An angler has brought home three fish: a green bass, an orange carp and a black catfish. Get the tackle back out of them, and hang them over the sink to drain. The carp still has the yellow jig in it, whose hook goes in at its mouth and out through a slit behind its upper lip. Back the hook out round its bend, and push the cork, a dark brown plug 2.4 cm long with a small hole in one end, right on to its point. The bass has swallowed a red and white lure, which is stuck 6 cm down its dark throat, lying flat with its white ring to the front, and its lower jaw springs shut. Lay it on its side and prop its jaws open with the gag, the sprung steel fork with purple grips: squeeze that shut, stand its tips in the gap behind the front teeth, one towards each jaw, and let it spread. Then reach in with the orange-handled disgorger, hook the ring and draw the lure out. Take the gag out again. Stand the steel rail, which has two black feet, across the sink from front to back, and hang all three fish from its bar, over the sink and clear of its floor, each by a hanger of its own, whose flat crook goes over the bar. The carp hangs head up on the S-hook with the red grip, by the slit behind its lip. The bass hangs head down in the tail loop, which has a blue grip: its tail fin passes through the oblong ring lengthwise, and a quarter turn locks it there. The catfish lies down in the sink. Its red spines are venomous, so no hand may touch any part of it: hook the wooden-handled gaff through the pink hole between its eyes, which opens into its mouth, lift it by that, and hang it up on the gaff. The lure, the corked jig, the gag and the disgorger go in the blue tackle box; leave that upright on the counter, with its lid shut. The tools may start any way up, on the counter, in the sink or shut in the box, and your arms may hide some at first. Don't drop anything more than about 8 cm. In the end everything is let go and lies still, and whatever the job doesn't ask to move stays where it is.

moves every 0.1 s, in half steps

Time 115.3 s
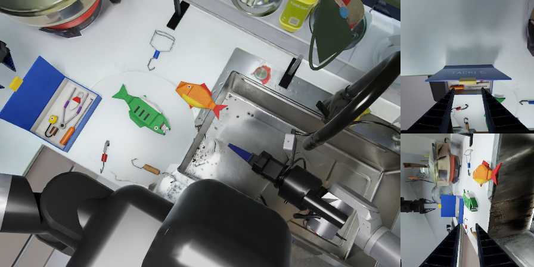C580 R520726288426528561531595494028e609665206 L383706325497600502549500587047e385620263

hold
hold
L499512498
L499522498
L499524498
L498520499
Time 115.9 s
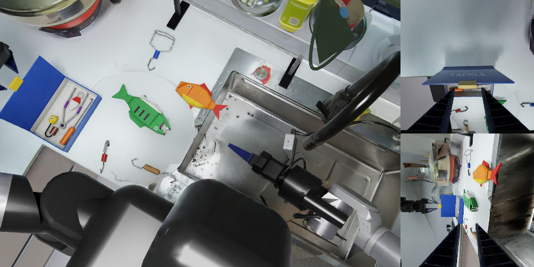C580 R520726288426528561531595494028e609665206 L383709325497600502549500587047e385620263

L498512499
L499510498
L500512500
L499516498
L499510498
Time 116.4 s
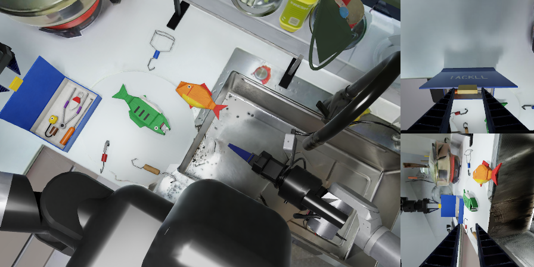C580 R520726288426528561531595494028e609665206 L383712325497600502548500587047e385621264

L499508498
L500508500
L499506498500500500482
L499502498500500500482
L499500498500500500491
